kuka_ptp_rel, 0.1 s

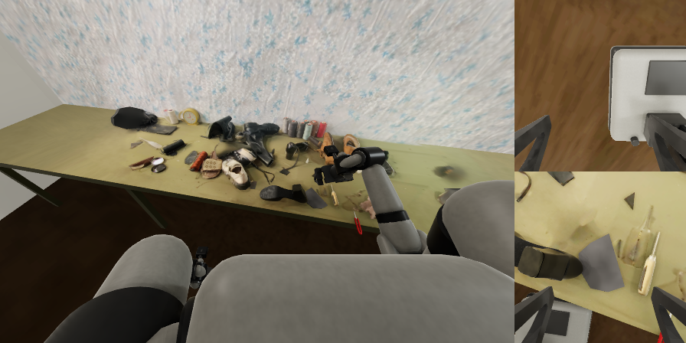R joints 0 24 2 -124 33 86 10, 525 -230 187, 48 6 -88, 16 -99 2, 89. L joints 39 30 6 -110 14 60 -3, 221 291 -123, 9 1 -100, 0 -100 -1, 89. Torso joints 697. Base. Camera 65 61 693, 70 0 -71, 0 -100 0

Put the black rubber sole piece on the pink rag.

R: PTP_REL {A1 -0.45, A2 1.65, A3 -1.03, A4 1.76, A5 -1.59, A6 -0.51, A7 -2.33}
L: GRIP(89.2)
